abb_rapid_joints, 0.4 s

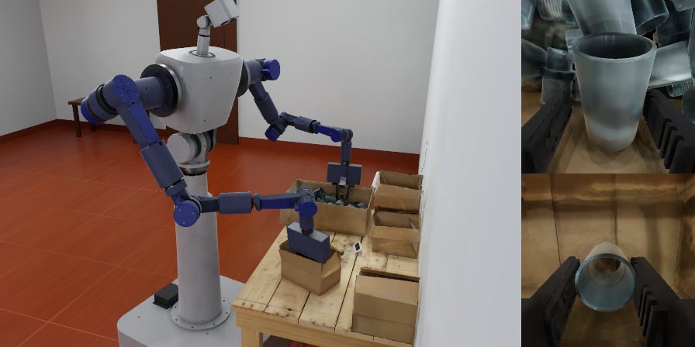R joints -50 97 54 -64 18 84 -42, 484 -25 64, 3 17 -98, 98 -21 0, 27. L joints 74 53 -75 -93 -43 84 60, 332 590 72, 3 -12 -99, -96 -29 1, 41. Base. Head 17 63. Camera 1070 -1253 893, -51 79 -34, 84 54 0
T_ROB_R: MoveAbsJ [-50.3,97.3,54.0,-64.1,17.8,83.9,-42.5], vmax, fine, tool0;
T_ROB_R: g_MoveTo 26.9;
T_ROB_L: MoveAbsJ [74.0,53.1,-75.1,-92.5,-42.9,84.4,60.0], vmax, fine, tool0;
T_ROB_L: g_MoveTo 41.3;
Set_base [0.0,0.0,0.0];
Set_head [17.2,63.0];

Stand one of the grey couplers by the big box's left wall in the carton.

T_ROB_R: MoveAbsJ [-50.6,97.6,54.1,-62.0,17.4,81.9,-43.0], vmax, fine, tool0;
T_ROB_R: g_MoveTo 22.9;
T_ROB_L: MoveAbsJ [74.0,53.1,-75.1,-92.5,-42.9,84.4,60.1], vmax, fine, tool0;
T_ROB_L: g_MoveTo 41.7;
